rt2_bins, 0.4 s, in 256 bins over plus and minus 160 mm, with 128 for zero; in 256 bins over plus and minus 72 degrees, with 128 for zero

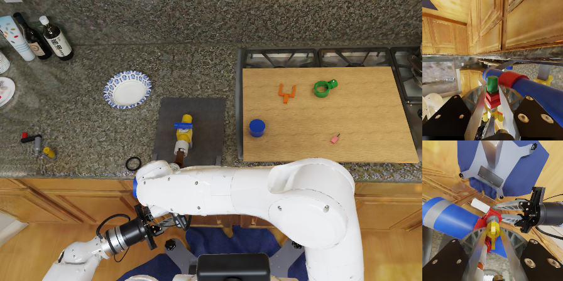R 288 170 129, 22 8 -97, -46 89 -3, 22. L 285 176 49, 43 -90 -1, 90 43 -1, 24. Camera -12 0 1031, 49 6 -87, 0 -100 -7

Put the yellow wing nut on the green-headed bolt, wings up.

0 128 127 128 128 128 128 150 128 128 128 128 128 128 255
